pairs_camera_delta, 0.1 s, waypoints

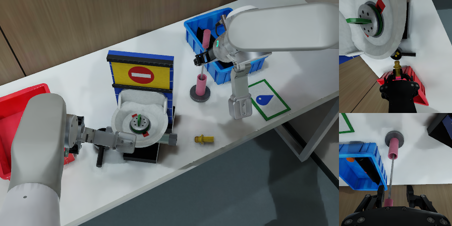R 96 -131 836, -15 0 99, -94 30 -14, 35. L -221 57 860, -4 11 99, -12 99 -12, 16. Camera 830, 0 -56 -83

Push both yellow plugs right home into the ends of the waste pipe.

R: position x=+9 y=+71 z=+27 rotation rx=-8.2 ry=-6.7 rz=-24.0 grip=+1 | L: position x=+0 y=+0 z=+0 rotation rx=+0.1 ry=+0.4 rz=-0.1 grip=-16
